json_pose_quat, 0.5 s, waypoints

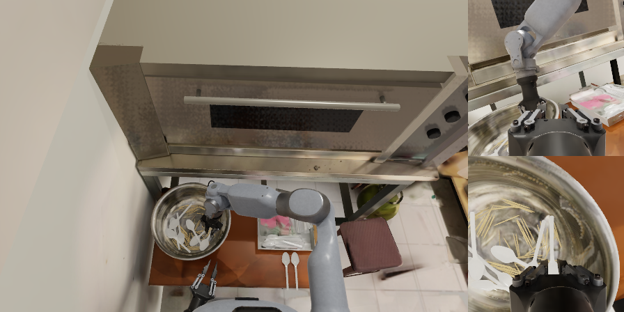R 393 131 45, -21 14 -97, -47 -88 -2, 17. L 247 103 190, 94 -32 -11, -33 -91 -24, 24. Camera 59 50 1316, 50 -1 -87, 1 -100 2
{"right": {"position": [0.393, 0.131, 0.045], "rotation": [0.040, -0.962, 0.242, 0.122], "gripper": 0.017}, "left": {"position": [0.247, 0.103, 0.190], "rotation": [0.026, 0.713, -0.210, 0.668], "gripper": 0.024}}

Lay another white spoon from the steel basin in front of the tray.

{"right": {"position": [0.389, 0.134, 0.019], "rotation": [0.038, -0.963, 0.237, 0.123], "gripper": 0.018}, "left": {"position": [0.247, 0.102, 0.190], "rotation": [0.027, 0.713, -0.210, 0.668], "gripper": 0.025}}
